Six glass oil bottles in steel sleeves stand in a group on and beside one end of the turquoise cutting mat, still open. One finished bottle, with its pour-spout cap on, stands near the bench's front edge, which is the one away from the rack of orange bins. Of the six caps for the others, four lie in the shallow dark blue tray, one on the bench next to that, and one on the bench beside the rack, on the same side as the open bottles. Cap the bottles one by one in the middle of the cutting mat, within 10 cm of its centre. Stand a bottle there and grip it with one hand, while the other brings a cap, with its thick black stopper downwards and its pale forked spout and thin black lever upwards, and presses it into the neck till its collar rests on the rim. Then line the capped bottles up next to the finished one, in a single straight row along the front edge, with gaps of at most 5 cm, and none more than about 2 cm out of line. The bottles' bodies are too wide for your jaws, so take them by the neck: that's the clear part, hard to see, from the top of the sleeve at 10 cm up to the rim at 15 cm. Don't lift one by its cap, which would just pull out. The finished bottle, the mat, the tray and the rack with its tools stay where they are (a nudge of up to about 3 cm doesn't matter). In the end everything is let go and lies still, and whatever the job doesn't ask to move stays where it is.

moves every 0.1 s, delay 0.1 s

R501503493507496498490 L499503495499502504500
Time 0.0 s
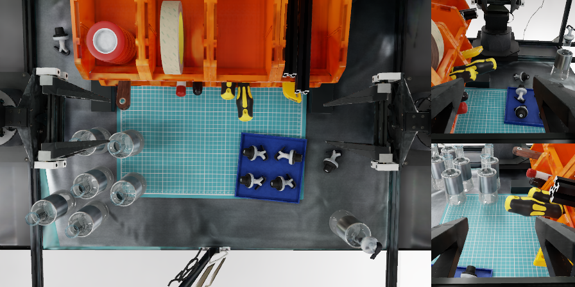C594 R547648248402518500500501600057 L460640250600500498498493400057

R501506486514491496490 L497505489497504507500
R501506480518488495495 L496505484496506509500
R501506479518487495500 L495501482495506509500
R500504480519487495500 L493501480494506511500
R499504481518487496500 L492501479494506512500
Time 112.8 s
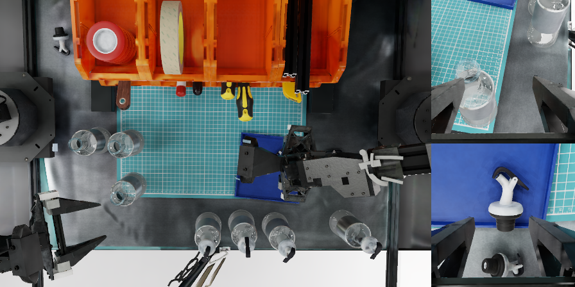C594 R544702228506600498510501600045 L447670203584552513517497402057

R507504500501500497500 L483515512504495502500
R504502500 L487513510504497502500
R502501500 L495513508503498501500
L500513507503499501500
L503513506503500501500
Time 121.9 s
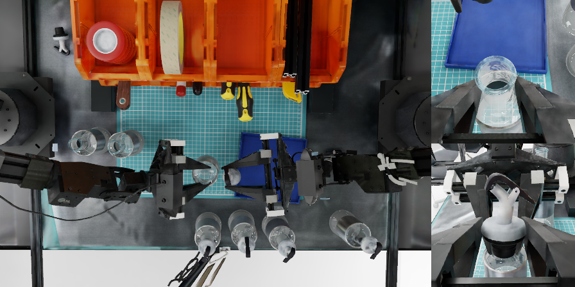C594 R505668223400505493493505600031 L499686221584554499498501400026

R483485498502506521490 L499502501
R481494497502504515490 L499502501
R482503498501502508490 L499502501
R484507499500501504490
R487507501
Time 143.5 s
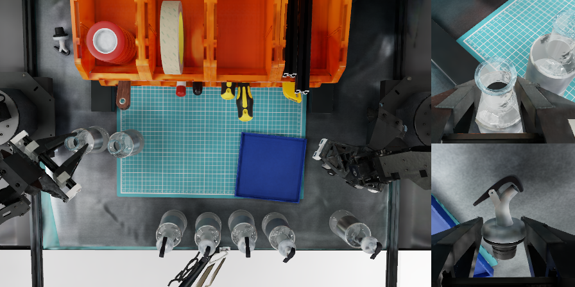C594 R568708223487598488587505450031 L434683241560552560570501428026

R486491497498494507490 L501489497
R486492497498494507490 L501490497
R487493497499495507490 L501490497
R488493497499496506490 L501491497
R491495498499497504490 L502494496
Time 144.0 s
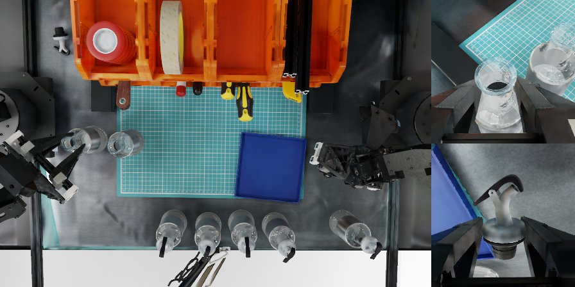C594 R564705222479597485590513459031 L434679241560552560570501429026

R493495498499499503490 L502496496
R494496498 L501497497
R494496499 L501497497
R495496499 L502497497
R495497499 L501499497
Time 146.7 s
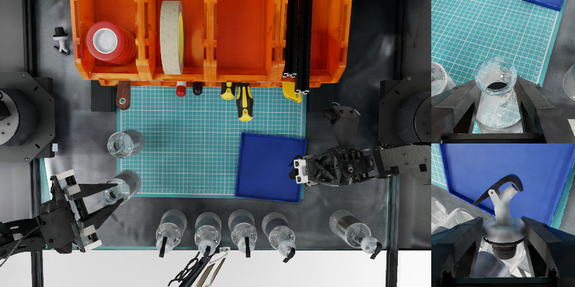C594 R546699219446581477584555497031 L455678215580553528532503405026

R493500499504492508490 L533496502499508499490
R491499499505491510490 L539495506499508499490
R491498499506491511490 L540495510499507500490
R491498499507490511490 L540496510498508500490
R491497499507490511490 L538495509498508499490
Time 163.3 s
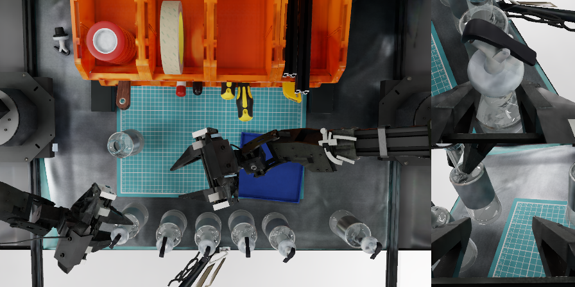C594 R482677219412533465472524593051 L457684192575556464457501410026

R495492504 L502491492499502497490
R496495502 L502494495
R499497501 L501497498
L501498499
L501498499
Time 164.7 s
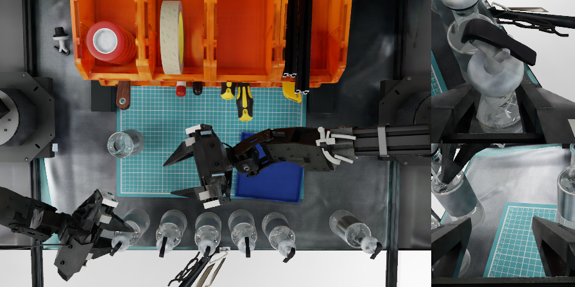C594 R478675223413539470478523595051 L457684189574556462454501411026

R485497509506511490500 L503510499500500500532
R487498504507511492500 L503505500500500500532
R489501500506512493500 L501503502501500500523
R491504497505512492500 L501503503501499501505
R491508499505513493500 L501503504
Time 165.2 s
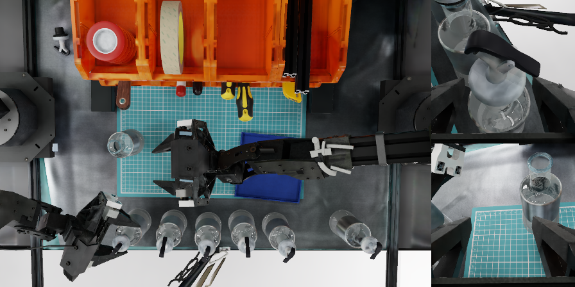C594 R472671228415551491500517598051 L458686187574556462454500411056

R491509501507513494500 L501503503
R490511502509513497500 L493498507
R489511503510513498500 L485492509
R487513502511512500500 L477485510
R484515503511511501500 L472485510
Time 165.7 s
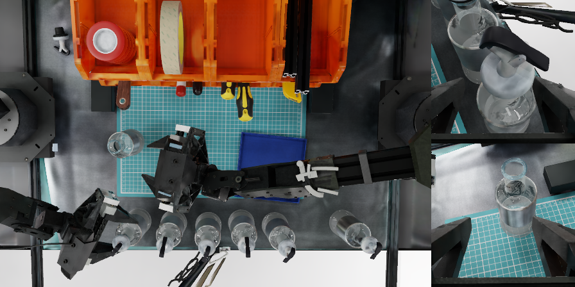C594 R468672231418556514523509597051 L456684190574556464455501411056

R482516503509507501500 L474488511
R482517503506503501500 L478493514501500501500
R488513501503501500500 L480500524506500502491
R494508500 L480504533510500503491
R497506500 L483506530508500504495
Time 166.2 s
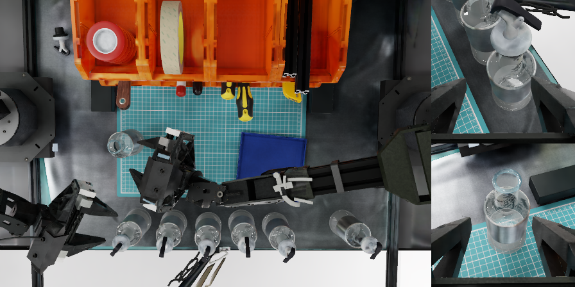C594 R462676233419553525531502595051 L448679197574558466454506411051

R499507499 L484509531508499505500
R499506499 L486511536510499505500
R499504500 L488511533509499505500
R499502501 L489511533509499505500
L489512532510500505500
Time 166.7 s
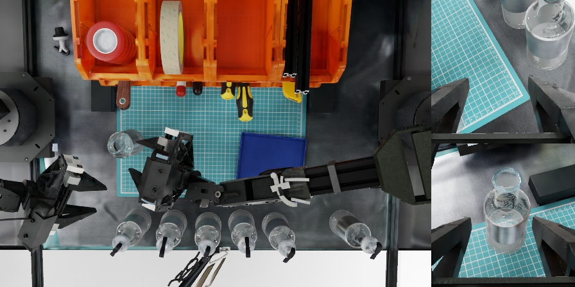C594 R461678233419553526531501595051 L443681211572565474453518414049

L489512530509500505500
L492510520505499504500
L493509516504499504500
L494508515505501504500
L494508515505501504500
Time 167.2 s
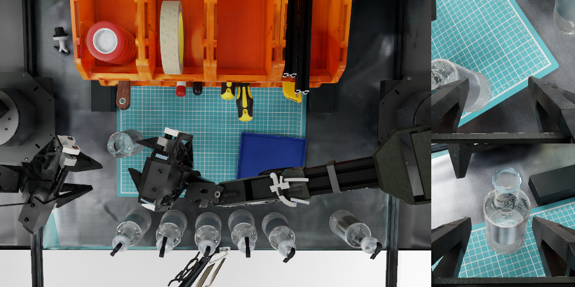C594 R461678233419553526531501595051 L441683221569570482452526416049

L495507513503499503500
L495507510502500503500
L496507509503501502500
L496507509503500502500
L496507507503500502500
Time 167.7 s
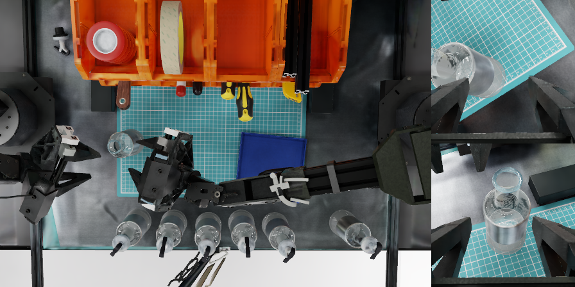C594 R461678233419553526531501595051 L440684227568572486451530418049

L496506507502501502500
L497505504
L498505502
L498505499
L498505499
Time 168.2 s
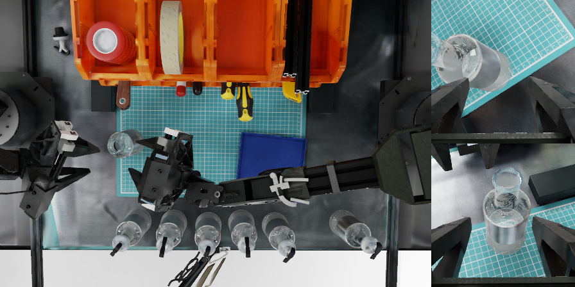C594 R461678233419553526531500595051 L439685229567573488451531418049

L498504499
L498505499
L498504500
L499502499
hold
hold
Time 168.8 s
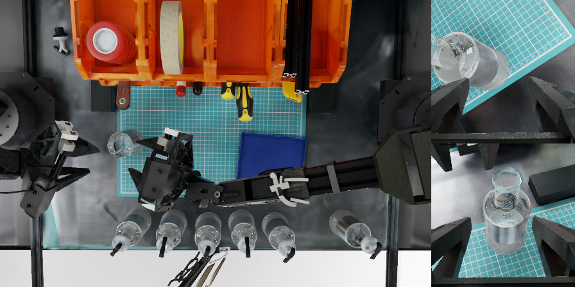C594 R461678233419553526531500595051 L439686229566574487450531419049

hold
L497502515506500502500
L494504530511501505500
L495503528508499504500
L495503530508498505500
L493503533510500506500
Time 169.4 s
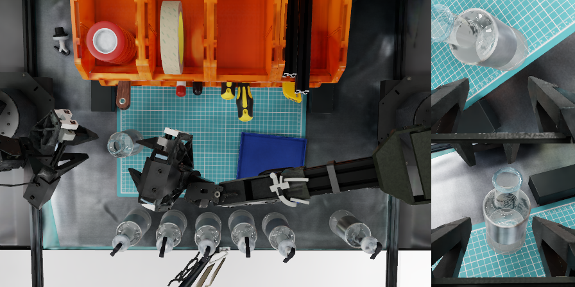C594 R461678233419553526531500595051 L438687237563577494447538424049

L495502527507498504500
L495500527506497504500
L493501529509501506500
L491501536511500507500
L491500536510499507500
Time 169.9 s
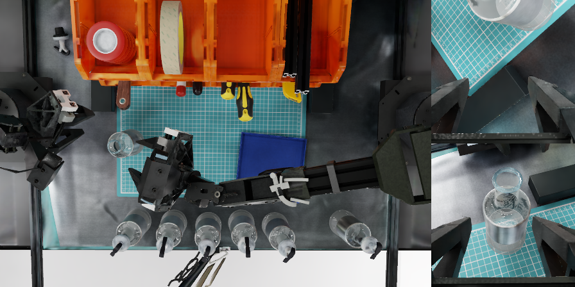C594 R461678233419553526531500595051 L435689250556582506441545433049

L492498531508501507500
L493497529507501507500
L493498528507501507500
L492499527507502508500
L491500526506504510500
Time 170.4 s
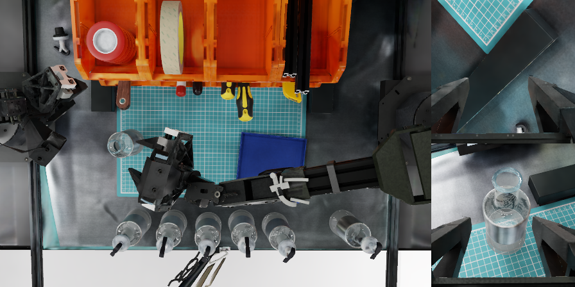C594 R461678233419553526531500595051 L431690265546587517432547444049

L490501527506505511500
L488502528504506513500
L485503528504508515500
L483505529502509516500
L484505529501512516500
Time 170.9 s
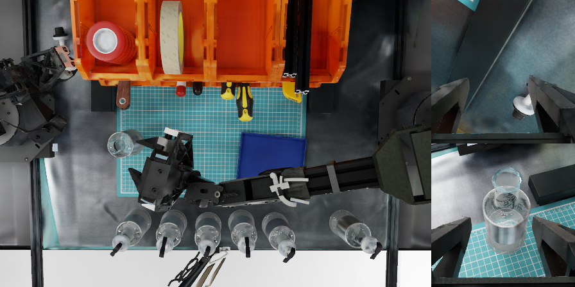C594 R461678233419553526531500595051 L425692277529593521416536460049

L484506530499512516500
L484507530497512515500
L485508529496513514500
L486509527496512513500
L490506520497509509500
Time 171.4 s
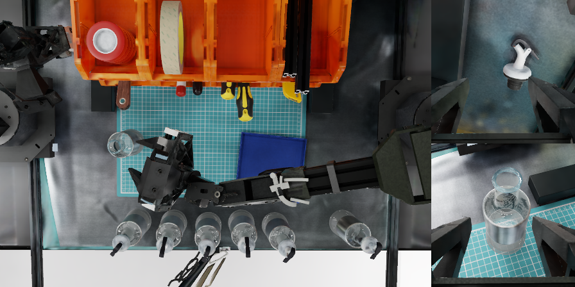C594 R461678233419553526531500595051 L417697290509598515403512480049

L493506517497507506500
L494506514498506504500
L495506513498505504500
L496505511499504503500
L498504510499504502500
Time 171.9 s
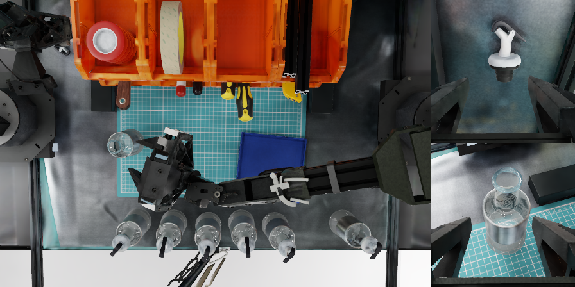C594 R461678233419553526531500595051 L414701296500599510400501492049

L498501507
L499502505
L500503504
L500505503
L500505502
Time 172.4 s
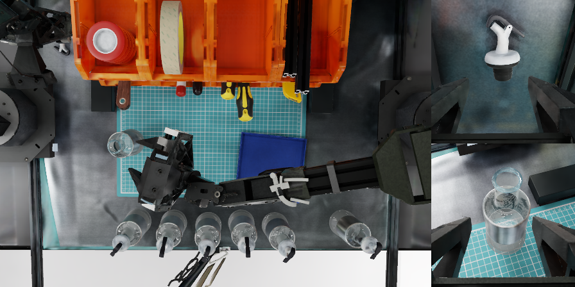C594 R461678233419553526531500595051 L414704298499600509400500495049

L499503500
L499501499
L498500498
L498500498
L498500498
L498499499
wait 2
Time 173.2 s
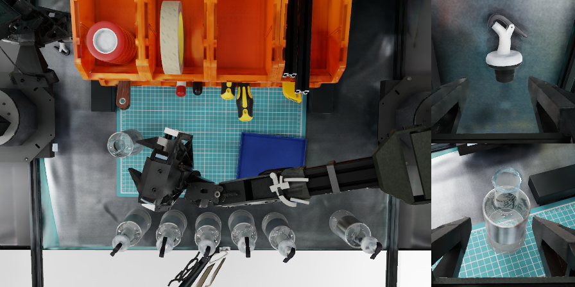C594 R461678233419553526531500595051 L414705299499600510400500495049

hold
hold
hold
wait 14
R495507504 L499507496501499500500
R490513509 L498514494502498500500
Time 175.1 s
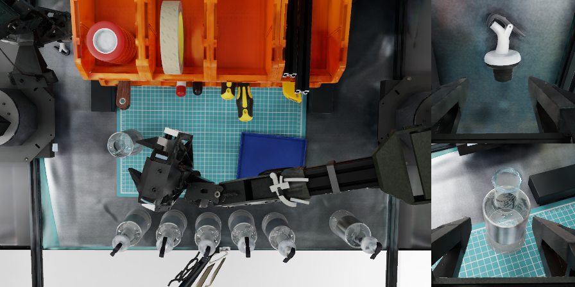C594 R461678233419553526531500595051 L413705299499600510400500494049

R484515510 L499517496
R481514511 L500518499502499501500
R479513509 L501518500
R477514508 L501519500
R481512506 L501514500
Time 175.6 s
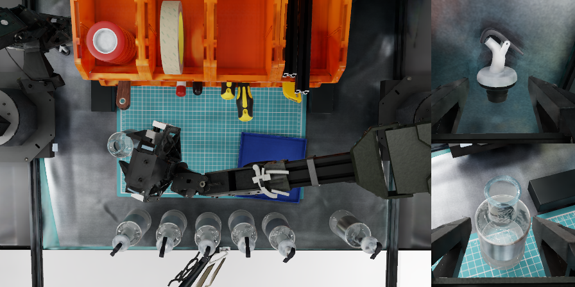C594 R454684236419553526531500595051 L412712298499599512400500490049

R485507505 L501510499
R492504504500501501493 L501506499
R495501502500501501493 L500504499
R497499502500500501486 L500503498499501500492
R498499502499500500489 L500502498499501500492
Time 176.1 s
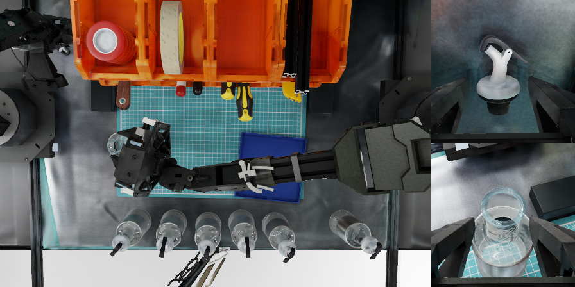C594 R450688238419553527531499595043 L413714299499599513400500491047

R499497501499500501494 L500502498499501500495
R499498502 L500502498
R500499502 L500502498
L500501499
R500500500500500500478 L500500500500500500480
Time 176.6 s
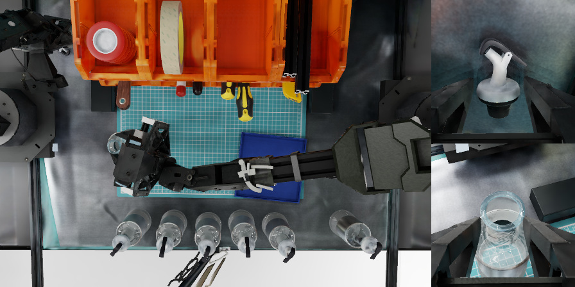C594 R449687238419553526531500595035 L413715298499599512400500491041

R500500500500500500478 L500500500500500500480
R501500500500500500487 L500500500500500500489
R501501501500500499487 L500500500500500500490
R501500500500500499487 L500500500500500500490
L500500500500500500490
R501497500 L500494501
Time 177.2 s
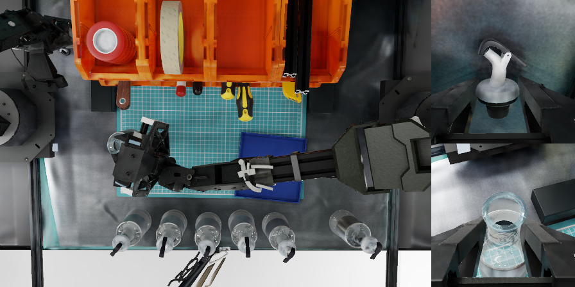C594 R449687238419553526530500595027 L413715298499599512400500492032

R500493501 L500489502500501501490
R502487499 L501482499501499499490
R503481499 L503477495502498497490
R503479498 L507478491502497495490
R503478498 L509482488501497494490
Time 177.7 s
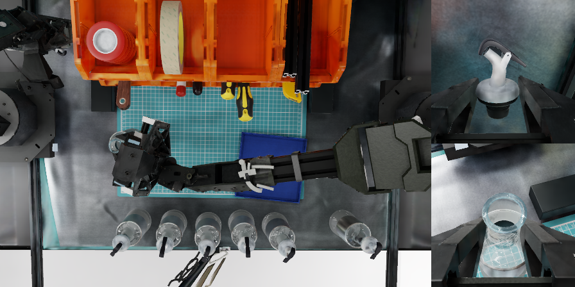C594 R450687238421555526531499595027 L412709297500599512401501490031

R503477497 L509487488500497495490
R502476497500499503490 L508490490500497495490
R501477496500499503490 L506492491500498496490
R501478496500499503490 L505493493501498497490
R501478495500499503490 L505493493500498497490
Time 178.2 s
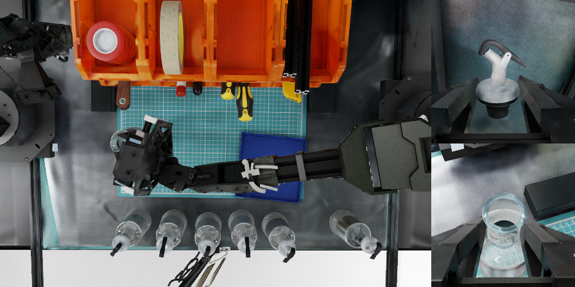C594 R451685239421555527532499595027 L415705292506599513401508487031

R501479494500499503490 L505493494500498497490
R502479494500499503490 L505494494500498497490
R501480493500498503490 L504495495
R500481493500498503490 L503497497
R500482492500498503490 L502498499
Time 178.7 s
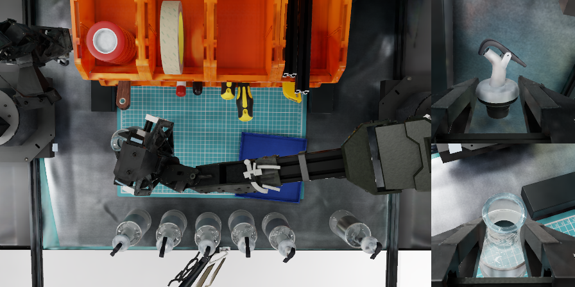C594 R452684240421555528533499594027 L416702290509599513402511485031

R500482492500498503490
R500482492500498503490 L502499500
R500485493500498503490 L502499500
R500492495
R500498499
